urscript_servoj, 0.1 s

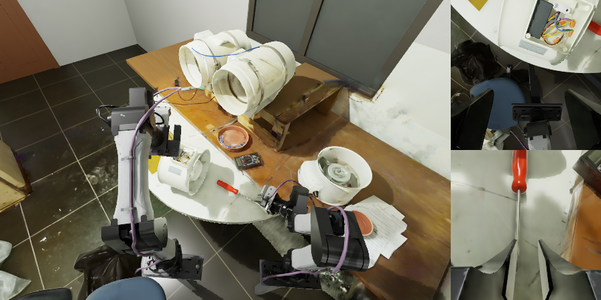R joints -5 85 11 36 -57 -48, 270 -103 11, 50 80 -33, 86 -44 25, 25. L joints 12 85 109 -87 6 9, 274 254 281, 46 0 -89, 2 -100 2, 87. Camera -120 34 827, 62 2 -78, 6 -100 2
servoj([-0.0793, 1.4780, 0.1991, 0.6345, -0.9894, -0.8302]) # right
rq_move(181) # right
servoj([0.2039, 1.4917, 1.9083, -1.5214, 0.1010, 0.1572]) # left
rq_move(0) # left

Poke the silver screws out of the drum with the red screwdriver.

servoj([-0.0793, 1.4780, 0.1991, 0.6347, -0.9894, -0.8264]) # right
rq_move(179) # right
